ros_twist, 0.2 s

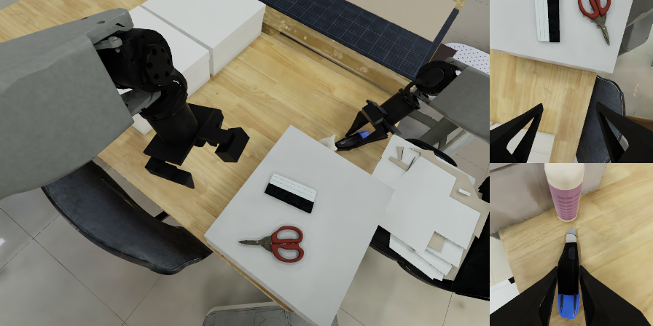R 590 -188 21, -21 54 -81, 93 36 0, 35. L 471 200 169, -15 -26 -95, -87 48 0, 88. Camera 277 169 578, 42 -10 -90, -8 -99 8

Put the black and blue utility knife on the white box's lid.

right_twist: {linear: {x: -0.004, y: -0.019, z: 0.060}, angular: {x: -0.01, y: -0.01, z: 0.01}}
right_gripper: {position: 0.000}
left_twist: {linear: {x: 0.000, y: 0.000, z: 0.000}, angular: {x: 0.00, y: 0.00, z: 0.00}}
left_gripper: {position: 0.088}
